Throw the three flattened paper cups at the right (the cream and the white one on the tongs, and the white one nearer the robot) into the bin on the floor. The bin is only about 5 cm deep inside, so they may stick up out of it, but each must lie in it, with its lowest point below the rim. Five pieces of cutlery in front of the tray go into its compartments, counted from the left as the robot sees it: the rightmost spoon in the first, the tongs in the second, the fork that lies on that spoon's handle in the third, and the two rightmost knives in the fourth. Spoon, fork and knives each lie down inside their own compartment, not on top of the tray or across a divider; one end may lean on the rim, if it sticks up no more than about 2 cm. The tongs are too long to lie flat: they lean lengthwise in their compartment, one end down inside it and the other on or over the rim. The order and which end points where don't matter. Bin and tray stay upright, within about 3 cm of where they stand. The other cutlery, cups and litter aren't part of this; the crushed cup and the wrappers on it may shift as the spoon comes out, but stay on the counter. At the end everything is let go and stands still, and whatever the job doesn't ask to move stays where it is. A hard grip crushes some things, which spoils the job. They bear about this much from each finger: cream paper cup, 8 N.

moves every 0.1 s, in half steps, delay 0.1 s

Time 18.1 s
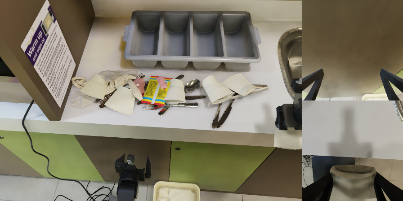C555 R595673335501597524600499500062e641628264 L472754347512536592599500487099e446764232

R485512445504442504500
R485516447504444504500e532544451
R477532448504444502500e527540461
R475546446502446502500
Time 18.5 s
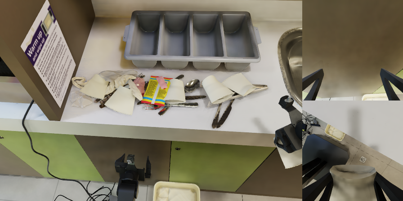C555 R590676324490597523590499543062e648636256 L472754347512536592599500487099e446764232

R465580447500448502500
R458608454500452502500
R450630462496466500500
R449638473496480500500
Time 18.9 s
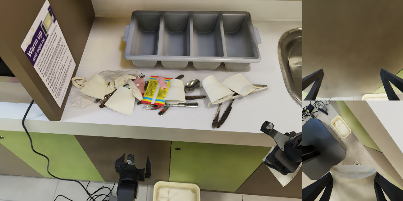C555 R582691317481596523569497572062e651643255 L472754347512536592599500487099e446764232

R449640475496484498500
R445640471494482497500e488544606
R449640469494482499500e488572612
R445636469496482504500
